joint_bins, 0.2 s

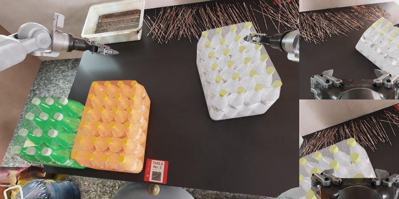R joints 10 46 -65 29 101 -25 -28, 750 -468 224, 69 27 -67, 2 -93 -36, 101. L joints 149 49 -96 -66 -99 26 28, 669 124 309, 35 -66 -67, -64 -69 34, 101. Camera 154 -211 858, 43 23 -87, 11 -97 -21

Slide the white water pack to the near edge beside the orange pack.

128 128 128 129 128 128 129 255 128 128 128 128 128 128 128 255
